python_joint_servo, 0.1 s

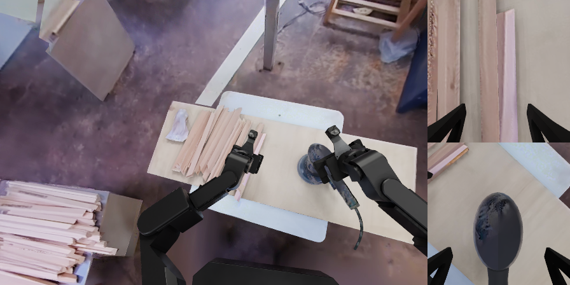R joints -84 38 76 -91 -82 -19 76, 662 -153 180, 35 22 -91, 53 -84 0, 99. L joints 66 -24 -72 80 65 32 -69, 696 95 40, 40 -15 -90, -34 -94 0, 65. Torso joints 300. Base. Camera 425 57 952, 33 18 -93, 10 -98 -15
right.servo_j([-1.470, 0.662, 1.332, -1.587, -1.431, -0.338, 1.328])
right.gripper.move(0.099)
left.servo_j([1.157, -0.414, -1.257, 1.403, 1.139, 0.566, -1.205])
left.gripper.move(0.065)
torso.move(0.300)
base.move(0.000, 0.000, 0.000)

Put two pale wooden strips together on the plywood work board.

left.servo_j([1.152, -0.414, -1.259, 1.403, 1.139, 0.566, -1.194])
base.move(0.000, 0.000, 0.001)
